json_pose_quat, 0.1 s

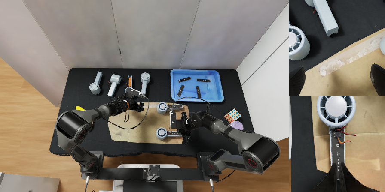R 155 -150 92, 2 24 -97, 100 -1 1, 0. L 324 89 101, 52 -37 -78, -47 -88 10, 87. Camera -110 30 1013, 46 1 -89, 2 -100 0
{"right": {"position": [0.155, -0.150, 0.092], "rotation": [0.081, -0.706, -0.697, -0.091], "gripper": 0.000}, "left": {"position": [0.324, 0.089, 0.101], "rotation": [0.127, 0.918, -0.212, 0.310], "gripper": 0.087}}

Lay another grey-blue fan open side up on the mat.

{"right": {"position": [0.155, -0.151, 0.093], "rotation": [0.082, -0.706, -0.698, -0.091]}, "left": {"position": [0.355, 0.103, 0.104], "rotation": [0.092, 0.937, -0.144, 0.306]}}
